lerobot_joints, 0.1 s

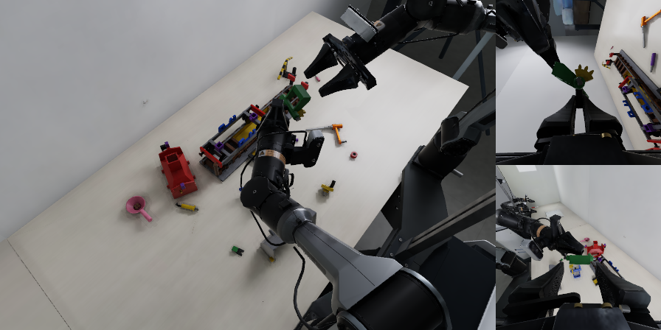R joints 23 79 -71 53 48 -58, 299 -38 359, 39 80 -46, 88 -48 -9, 56. L joints -16 86 -46 64 -47 41, 336 42 309, 52 -85 -10, -4 9 -99, 12. Camera 103 413 797, 34 -40 -85, -76 -65 0
{"right_j1.pos": 23.1, "right_j2.pos": 79.1, "right_j3.pos": -71.3, "right_j4.pos": 52.7, "right_j5.pos": 47.8, "right_j6.pos": -58.4, "right_grip.pos": 57, "left_j1.pos": -16.4, "left_j2.pos": 85.7, "left_j3.pos": -46.5, "left_j4.pos": 63.7, "left_j5.pos": -46.7, "left_j6.pos": 40.8, "left_grip.pos": 12}

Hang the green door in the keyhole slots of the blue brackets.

{"right_j1.pos": 22.7, "right_j2.pos": 78.5, "right_j3.pos": -70.9, "right_j4.pos": 52.2, "right_j5.pos": 47.7, "right_j6.pos": -58.3, "right_grip.pos": 57, "left_j1.pos": -16.4, "left_j2.pos": 85.7, "left_j3.pos": -46.5, "left_j4.pos": 63.7, "left_j5.pos": -46.7, "left_j6.pos": 40.8, "left_grip.pos": 0}
